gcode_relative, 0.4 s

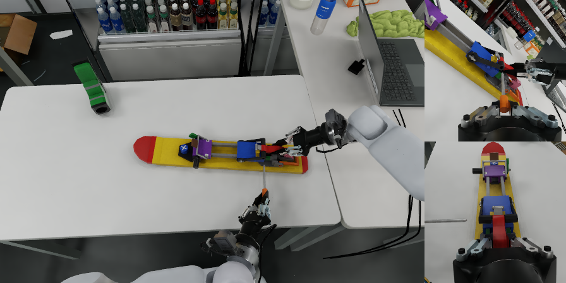R 569 -171 67, 7 74 -67, 100 -10 -1, 22. L 421 -126 76, 83 -43 -36, -6 -70 71, 15. Camera 168 37 896, 47 -1 -88, -3 -100 0

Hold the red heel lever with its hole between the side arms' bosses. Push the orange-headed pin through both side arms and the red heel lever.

T1 G91 G1 X0.0 Y0.0 Z0.0 A0.0 B0.0 C0.0 S7.0
T2 G91 G1 X13.9 Y0.3 Z-1.0 A0.0 B0.0 C0.0 S0.0
